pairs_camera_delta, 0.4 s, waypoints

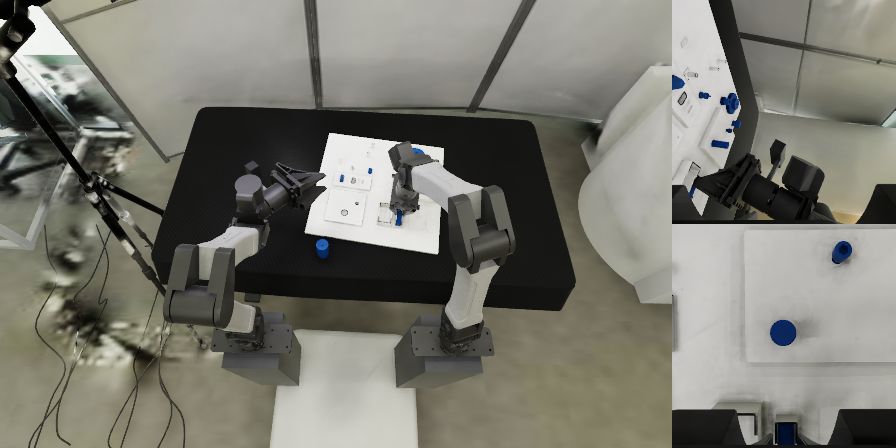R 186 -31 1063, 6 17 98, 98 16 -9, 20. L -35 -101 907, 72 -56 41, -1 -60 -80, 44. Camera 955, -1 -47 -88

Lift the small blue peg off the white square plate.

R: position x=+0 y=+2 z=-23 rotation rx=-4.1 ry=-1.2 rz=-0.6 grip=+1 | L: position x=+0 y=+0 z=+0 grip=+1
